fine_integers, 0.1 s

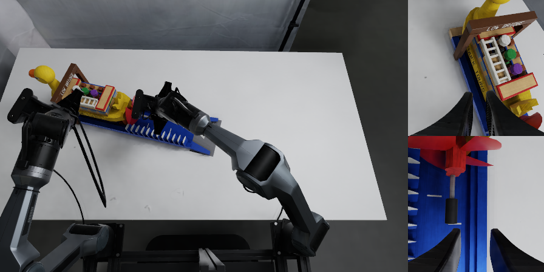R 393 134 124, 44 32 -84, 90 -22 38, 26. L 305 357 253, 55 33 -76, 77 -55 32, 12. Camera -6 2 851, 38 -2 -92, -1 -100 2
39315,13370,12431,22612,19291,8660,2591,30542,35653,25331,-25388,-14920,-10764,1195

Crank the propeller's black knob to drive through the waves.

38921,13655,12949,22707,19315,8769,2610,30547,35671,25343,-25378,-14919,-10775,1217
